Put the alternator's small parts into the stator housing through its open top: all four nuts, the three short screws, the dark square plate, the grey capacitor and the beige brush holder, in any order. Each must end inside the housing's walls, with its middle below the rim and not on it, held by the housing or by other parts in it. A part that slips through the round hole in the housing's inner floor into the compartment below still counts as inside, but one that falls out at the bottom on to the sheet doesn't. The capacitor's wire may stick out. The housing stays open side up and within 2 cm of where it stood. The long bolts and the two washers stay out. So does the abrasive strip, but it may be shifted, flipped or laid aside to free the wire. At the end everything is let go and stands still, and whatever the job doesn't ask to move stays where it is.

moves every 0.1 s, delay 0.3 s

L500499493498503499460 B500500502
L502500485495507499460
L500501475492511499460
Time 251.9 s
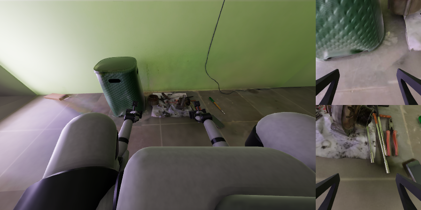C545 R586659382513567573597478504089e576603266 L447659382489567574598520496089e454603264

L500503468489514498471
L501502465488515498487
L501501466489515498500
L501501467489514498500
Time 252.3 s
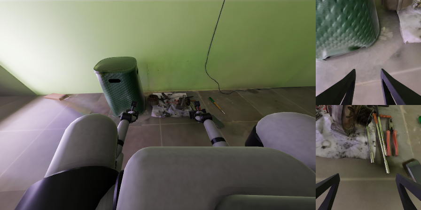C545 R586659382513567573597478504089e576603266 L447657375501573569597516481029e447601260

L499502468489513498500
L498502478493508499500
L499501482494507499500
L501501482494507499500
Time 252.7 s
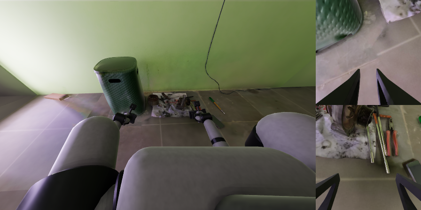C545 R586659382513567573597478504089e576603266 L448656363517581555591509459025e435596254

L499500484495506500500
L499501487496505499500
L500502488496504499500
L499500491497503499500
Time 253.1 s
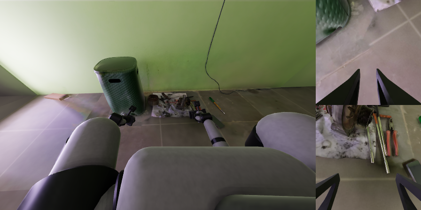C545 R586659382513567573597478504089e576603266 L448656357522585548586506450025e429592252

L500499492497503499500
L499500491497503499500
L500500491497503499500
L500501494
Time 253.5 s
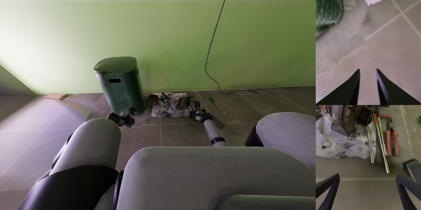C545 R586659382513567573597478504089e576603266 L448656353526586543584502445025e426589251

L500501497
hold
hold
hold
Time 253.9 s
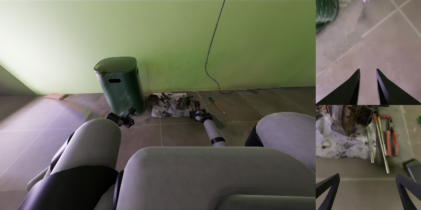C545 R586659382513567573597478504089e576603266 L448656351527587540582501443025e425588251

hold
B505500498
B510499496
B515498494
B518498493
B519497492
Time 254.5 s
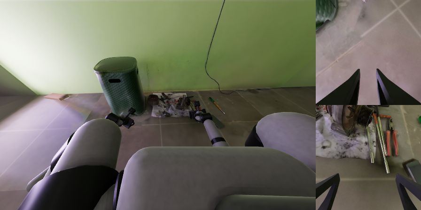C545 R586659382513567573597478504089e576603267 L448656351528587540582500443025e425588252

B519497492
B519497492
B519497493
B519497493
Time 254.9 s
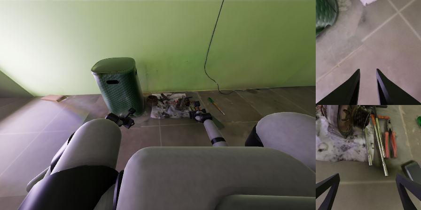C546 R585660380514567573597478502089e573604265 L447657351528587540581500442025e422589251

B519496492
B519496492
B519496492
B520497493
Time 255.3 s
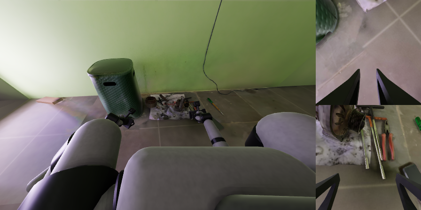C545 R590659384513567573597478503089e579604268 L452657354528587540582500442025e428588254

B520497493
B520497492
B519497492
B519497492
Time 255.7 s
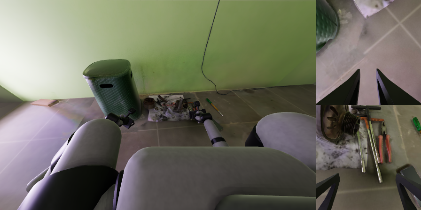C546 R586660383513567573597478503089e575604267 L448657353528587540582500442025e424589253

B519497492
B519497493
B519497493
B519497493
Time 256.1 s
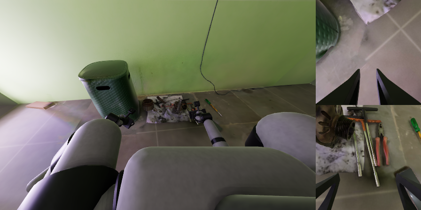C545 R588657384513567573597478503089e577601268 L450654353528587540582500442025e426586254

B519497492
B519497492
B519497492
B520497492
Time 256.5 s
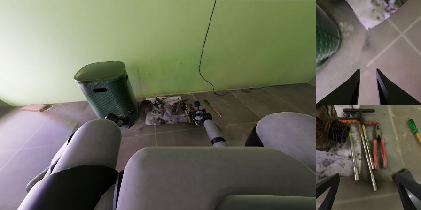C546 R587661381513567573597478503089e576605265 L449658351528587540582500442025e425589251

B520497493
B520496493
B519496492
B519496492
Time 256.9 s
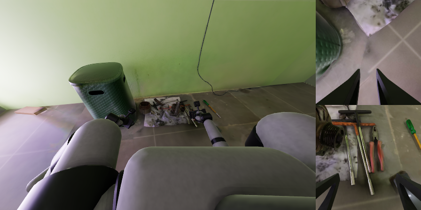C545 R587657381513567573597478503089e576601265 L449654351528587540582500442025e425585252

B519497492
B519497492
B519497493
B519497493
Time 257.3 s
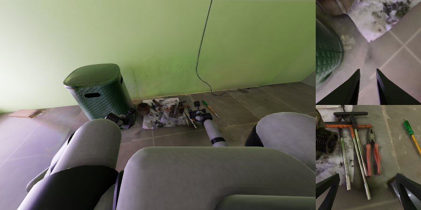C546 R587659381514567573597478502089e574603265 L448656352528587540581500442025e423588252

B519497492
B520497492
B520497492
B520497493
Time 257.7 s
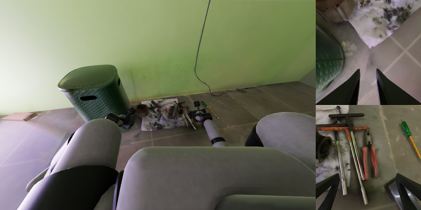C545 R588661381513567573597478503089e577605266 L450658351528587540582500442025e426590252

B519497493
B519497492
B519497492
B519497492
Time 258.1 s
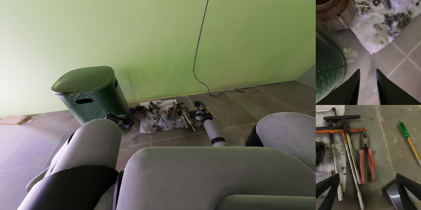C545 R586659383514567573597478502089e574603267 L447656354528587540581500442025e422587254

B519497493
B519497493
B519497493
B520497493
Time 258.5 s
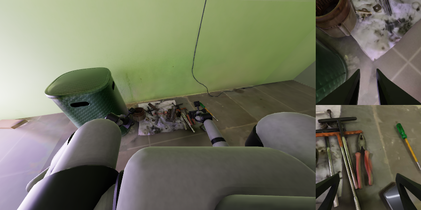C546 R590663380514567573597478502089e578607264 L452660350528587540581500442025e427591251

B520497492
B520497492
B519497492
B519497492
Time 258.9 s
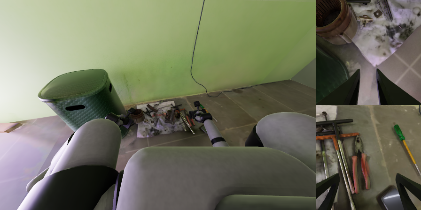C545 R589657379513567573597478503089e577601263 L451654349528587540582500442025e426586249

B519497492
B519497493
B519497493
B519497493
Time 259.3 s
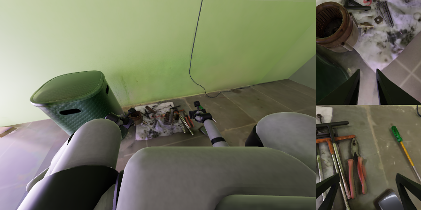C545 R588658381514567573597478502089e576602265 L449655351528587540581500442025e425587252

B520497492
B520497492
B520497492
B519497492
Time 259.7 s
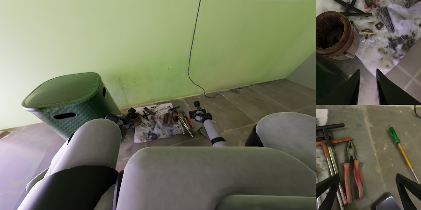C545 R588659382514567573597478502089e575604266 L449657353529587539581500441025e424588254

B519497492
B519497493
B519497493
B519497492
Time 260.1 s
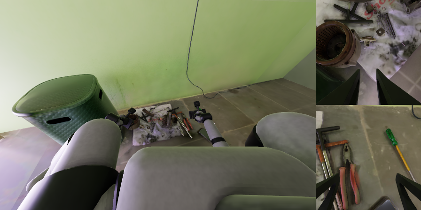C546 R589660382513567573597478504089e578604266 L451657350528587540582500443025e428589250

B519497492
B519497492
B520497492
B520497493
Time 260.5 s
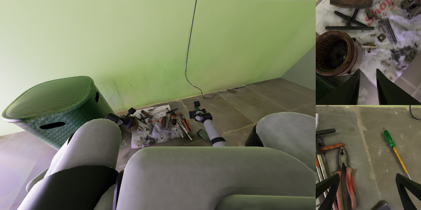C546 R588660383513567573597478503089e577605267 L450658352528587540582500442025e426589252

B520497493
B520497493
B519497492
B519497492
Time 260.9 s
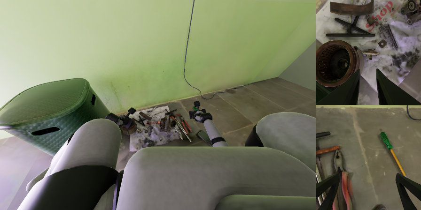C545 R588659382513567573597478504089e578603266 L450656351528587540582500443025e427588251

B519497492
B519497492
B519497493
B519497493
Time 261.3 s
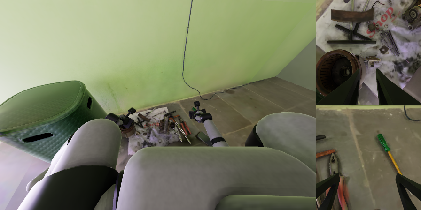C545 R587657380514567573597478502089e574601264 L448654351528587539581500441025e423585252

B515498495
B510499497
B505499498
hold
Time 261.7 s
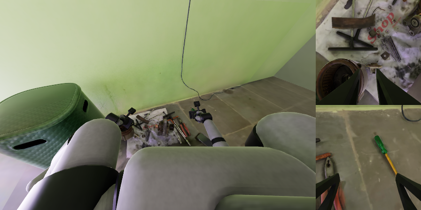C545 R586660383513567573597478503089e575604267 L448657353528587540582500442025e424589252

hold
hold
hold
L507506493498496501485
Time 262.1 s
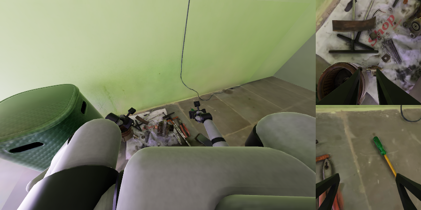C545 R587659382513567573597478503089e576603266 L449656352528587540582500442025e426588252

L514513485497491501485
L521519479496487500492
L525524474495486500500
L524522476495488500500
L524520477496488500500
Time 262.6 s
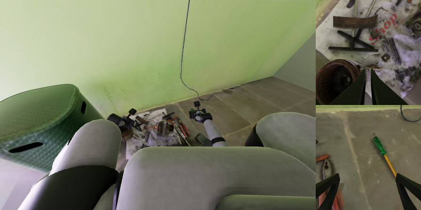C545 R587659382513567573597478503089e576603266 L452659348521589540588501452008e430592249

L521520477496487501500
L523520477495488500500
L524520477495488500500
L522520477496487501500
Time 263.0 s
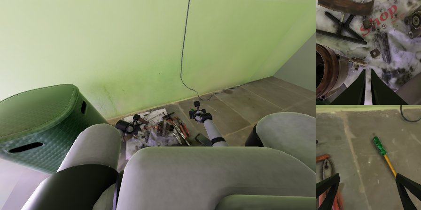C545 R587659382513567573597478503089e576603266 L460668339513591539595500469008e442601244

L523520477495488501500
L523522475494487500500
L522521476495485501500
L520518479495487501500
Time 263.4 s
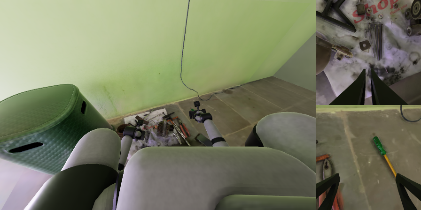C545 R587659382513567573597478503089e576603266 L468675330506593535599499485008e457608238

L520521481496490500511
L516520486497492501511e541502494
L514517488498494500507e537500495
L513516494499496498500
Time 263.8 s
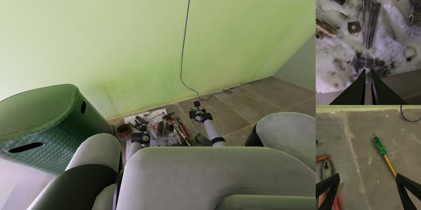C545 R587659382513567573597478503089e576603266 L475683322499596529600500503011e472611234

L506515502
L501513504
L500508507
L498506506
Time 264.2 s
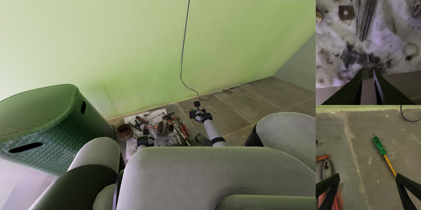C545 R587659382513567573597478503089e576603266 L479690319498596527600500509017e481611233

L498507504
L499507504
L499507504
L498506504
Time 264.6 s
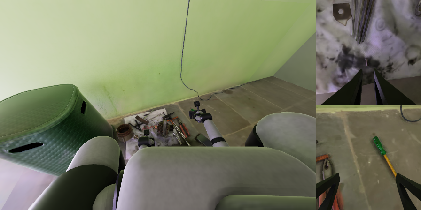C545 R587659382513567573597478503089e576603266 L479693320498596527600500509017e481612235

L498504503
L499502502
L499501502
L499500502
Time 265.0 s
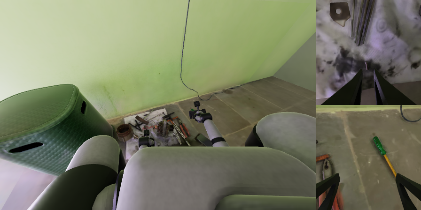C545 R587659382513567573597478503089e576603266 L479696321498596527600500509017e481612237

L499500502
L499500502
hold
hold
hold
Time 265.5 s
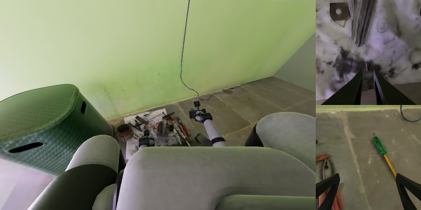C545 R587659382513567573597478503089e576603266 L479696321498596527600500509017e481612237

hold
L499503500500501500500
L499506500
L498507500499502500500
L498507500
L498504501500502501500e503500502
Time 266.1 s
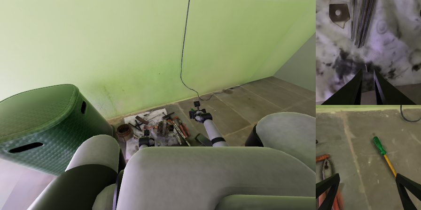C545 R587659382513567573597478503089e576603266 L479697322498596528600500508017e481612238

L498505501e504500502
L500506501
L502506500
L500503502
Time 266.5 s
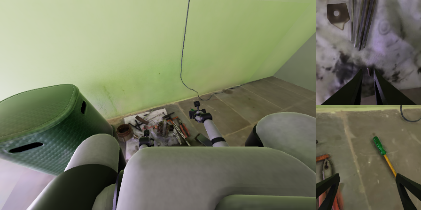C545 R587659382513567573597478503089e576603266 L478699322497596528600501506017e481612239

L501501503
L501501502
L501502500
hold
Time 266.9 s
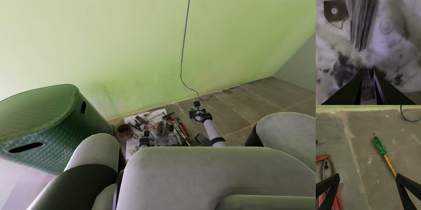C545 R587659382513567573597478503089e576603266 L478701322498596527600501506017e481612240

L501502500
hold
L500501500
L500501500
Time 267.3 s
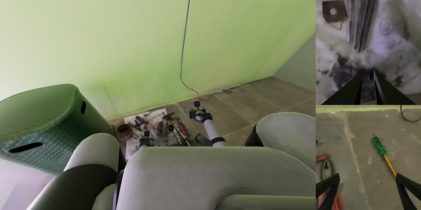C545 R587659382513567573597478503089e576603266 L478702322498596527600501506017e481612240

L500502500
hold
hold
L501501501
